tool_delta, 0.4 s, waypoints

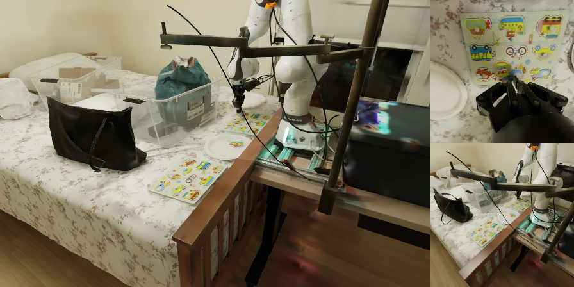R 143 649 1552, 6 100 -1, -49 2 -87, 12. Camera 718, 0 49 87, 100 0 0

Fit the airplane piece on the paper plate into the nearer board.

R494609505500500510488
